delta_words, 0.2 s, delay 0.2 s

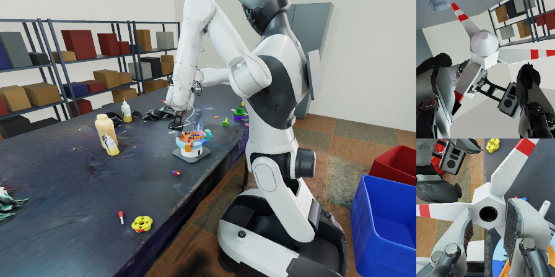R -159 368 1094, -29 31 -91, -71 56 42, 29. L -156 364 1016, -18 46 87, -96 -29 -5, 56. Camera 684, 0 47 88, 100 0 0

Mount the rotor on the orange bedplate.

R left 1 up 3 near 2 tipaway 0 close 29 L right 0 tipaway 0 open 1
